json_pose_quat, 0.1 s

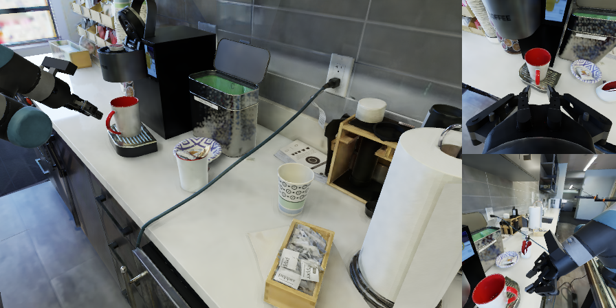R 467 306 169, 66 24 -71, 34 -94 0, 38. Camera 227 -560 545, 56 63 -53, 75 -66 1
{"arm": {"position": [0.467, 0.306, 0.169], "rotation": [0.066, -0.910, -0.161, -0.375], "gripper": 0.038}}

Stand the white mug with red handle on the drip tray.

{"arm": {"position": [0.462, 0.304, 0.173], "rotation": [0.067, -0.910, -0.162, -0.376]}}
